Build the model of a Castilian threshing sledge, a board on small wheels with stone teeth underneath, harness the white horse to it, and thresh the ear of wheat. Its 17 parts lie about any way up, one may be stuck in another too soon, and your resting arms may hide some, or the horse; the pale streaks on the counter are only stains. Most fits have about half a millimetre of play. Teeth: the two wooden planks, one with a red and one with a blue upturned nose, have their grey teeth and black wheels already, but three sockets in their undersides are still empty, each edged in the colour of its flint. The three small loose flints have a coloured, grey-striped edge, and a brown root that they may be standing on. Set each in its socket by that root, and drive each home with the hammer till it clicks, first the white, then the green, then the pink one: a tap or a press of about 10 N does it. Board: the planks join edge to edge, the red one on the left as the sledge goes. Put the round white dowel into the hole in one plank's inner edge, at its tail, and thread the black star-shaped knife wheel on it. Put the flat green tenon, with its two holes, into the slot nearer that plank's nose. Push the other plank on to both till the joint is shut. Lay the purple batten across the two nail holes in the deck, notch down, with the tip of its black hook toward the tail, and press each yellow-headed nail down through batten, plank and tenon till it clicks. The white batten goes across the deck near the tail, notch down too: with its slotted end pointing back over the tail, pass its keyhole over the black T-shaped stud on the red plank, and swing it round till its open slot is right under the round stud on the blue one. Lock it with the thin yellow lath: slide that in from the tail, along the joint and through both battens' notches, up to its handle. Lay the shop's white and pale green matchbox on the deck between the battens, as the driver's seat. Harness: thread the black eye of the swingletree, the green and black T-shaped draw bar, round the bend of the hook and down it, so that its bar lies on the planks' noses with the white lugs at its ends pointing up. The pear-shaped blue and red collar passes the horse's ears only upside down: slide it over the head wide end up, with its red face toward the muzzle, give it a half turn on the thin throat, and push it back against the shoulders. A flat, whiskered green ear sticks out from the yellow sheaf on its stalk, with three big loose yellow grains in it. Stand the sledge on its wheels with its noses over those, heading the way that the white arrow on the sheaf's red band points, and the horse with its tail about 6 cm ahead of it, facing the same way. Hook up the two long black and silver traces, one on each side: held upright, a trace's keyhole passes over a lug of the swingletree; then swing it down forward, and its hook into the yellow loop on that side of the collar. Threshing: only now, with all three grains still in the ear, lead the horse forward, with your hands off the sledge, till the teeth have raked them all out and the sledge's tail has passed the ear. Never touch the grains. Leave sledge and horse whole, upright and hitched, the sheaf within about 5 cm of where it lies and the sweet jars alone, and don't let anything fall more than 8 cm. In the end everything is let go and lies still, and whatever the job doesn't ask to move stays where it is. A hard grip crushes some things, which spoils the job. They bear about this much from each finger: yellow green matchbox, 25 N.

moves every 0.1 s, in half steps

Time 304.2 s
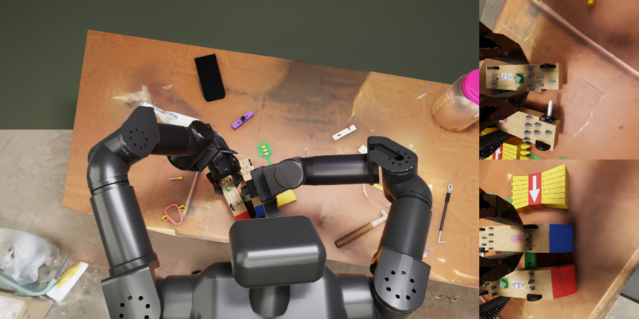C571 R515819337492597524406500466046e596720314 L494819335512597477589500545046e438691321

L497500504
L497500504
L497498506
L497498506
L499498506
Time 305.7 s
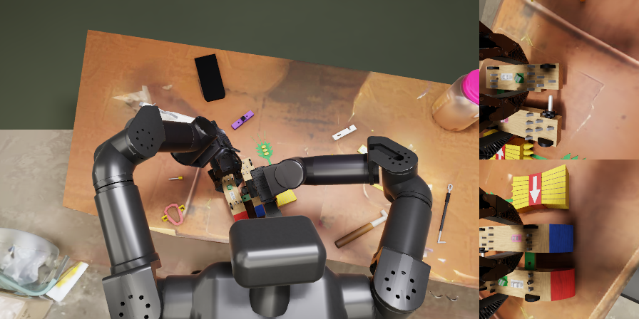C571 R515819337492597524406501466046e596720314 L495819336509596475593501537046e441692321

L509498505500504498490
L508496503
L508496503
L508496503
L506496503
L508496503
L508496503
L506496503
L508496503
L508496503
L506496503
L508496503
L508496503
L506496503
L502496500500496498490
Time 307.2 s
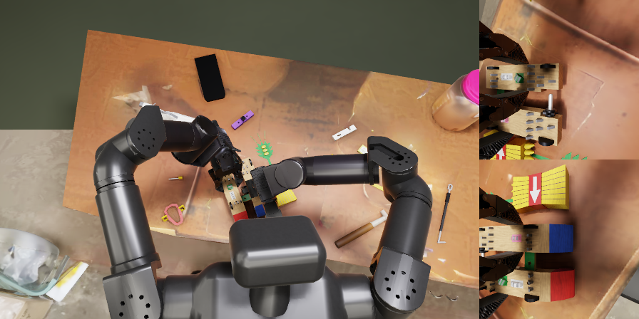C571 R516819337492597524406501466046e596720314 L495819336509596475593501536046e441692322

L496496497502492500490
L498496498500494500490
L494494497500494498490
L489494494500492498490
L491494495500494500490
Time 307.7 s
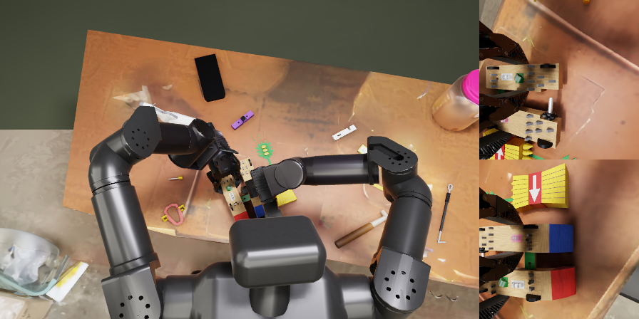C571 R515819336491597524406500466046e596720314 L494819335511596476591500541046e439691321

L494496497500496500490
L496496497500496500490
L494494497500494500490
L494494497498494500490
L498496500
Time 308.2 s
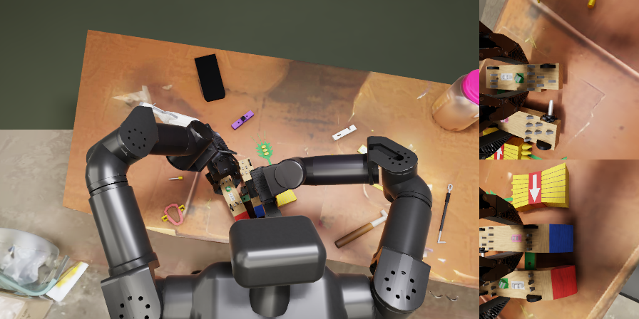C571 R515819336491597524406500466046e596720314 L494818334512596477589499545046e438690320

L500496500
L502498500
hold
L502500500
hold
L502498502
L504496503
L503496505
L501498504
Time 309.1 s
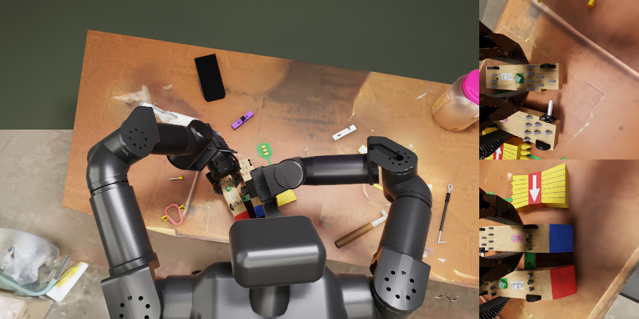C571 R515819336492597524406500466046e596720314 L494818334512596476589500545046e438691321

L501498506
L501496508
L500496510
L500496510
L500498510
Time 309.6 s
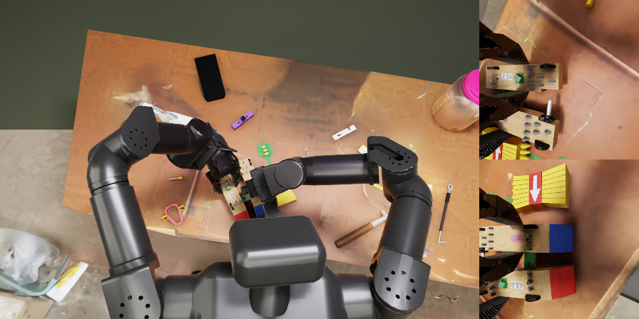C571 R515819337491597524406500466046e596720314 L494818335512596476589500545046e438691321

L500498510
L499498508
L495498505
L495498503
L495498503
L495498505
L495498505
L495498503
L495498503
L495498505
L495498505
L495498503
L495498503
L495498505
L497498504502500502490
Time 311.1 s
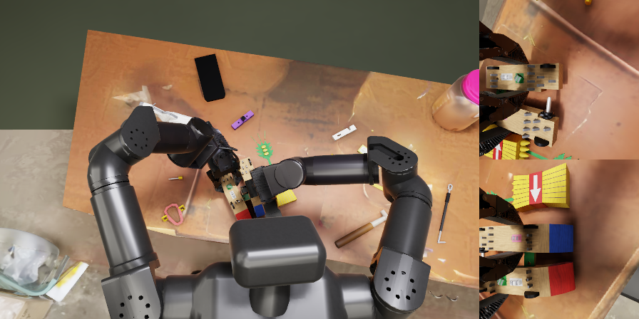C571 R515819337491597524406500466046e596720314 L495818336513596476589499545046e439691321

L497498504502502502490
L499498504502504502490
L499498506500506502490
L499498506500506502490
L499498504502506500490
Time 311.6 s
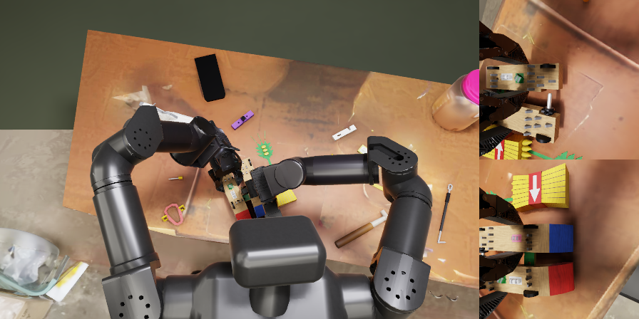C571 R515819336491597524406500466046e596720314 L496818336511596476591500541046e440692321

L499498504502506500490
L500500502500506502490
L500500502500508502490
L500500500500508502490
L498500500
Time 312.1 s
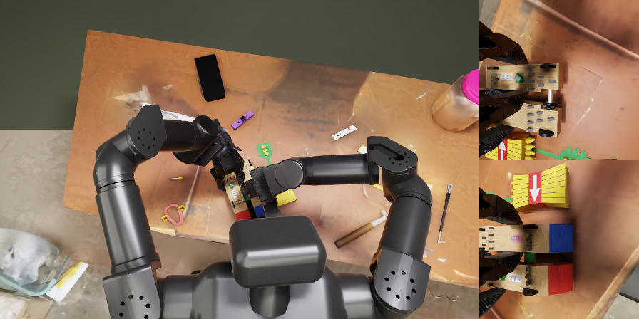C571 R515819336491597524406500466046e596720314 L497818337510597476593499536046e442692322

L498500500
L498500500
hold
L498500498
hold
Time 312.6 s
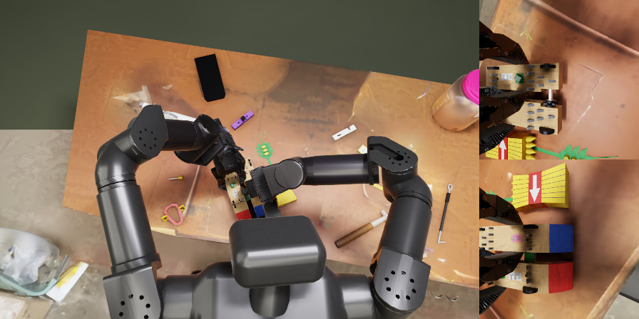C571 R515819336491597524406500466046e596720314 L498818337510597476593499535046e443692322

L498500498
L498498500
L498500502
L500500502
hold
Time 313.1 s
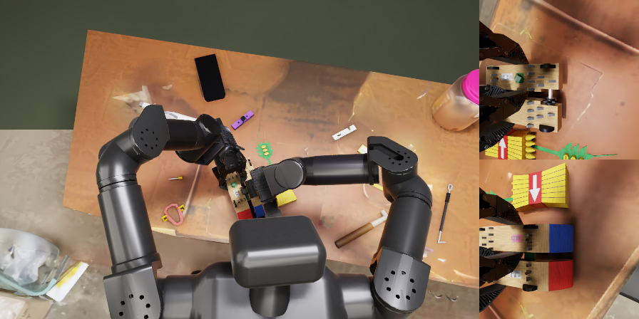C571 R515819336491597524406500466046e596720314 L498818338510597476593499536046e443692322

L498500498
hold
hold
L496500499
L496500499
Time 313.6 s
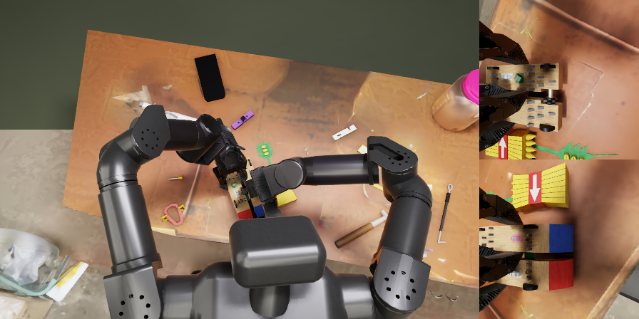C571 R515819336491597524406500466046e596720314 L499818338510597476593500536046e443693322

L496500499
L496500499
L496500497
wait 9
L500500502
L504500503
L506500503
L507500505
L508500503
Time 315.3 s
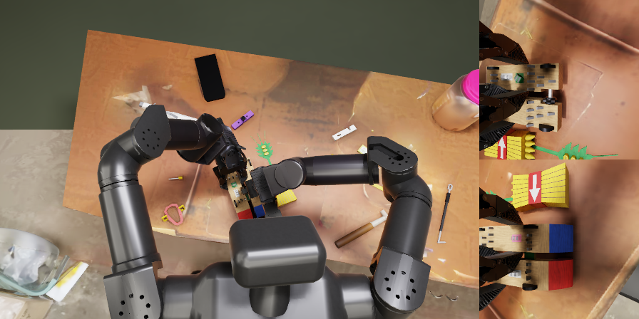C571 R515819336491597524406500466046e596720314 L499818338509597475593501536046e444693322

L510500504
L510500504
L512500504
L512500504
L514498504
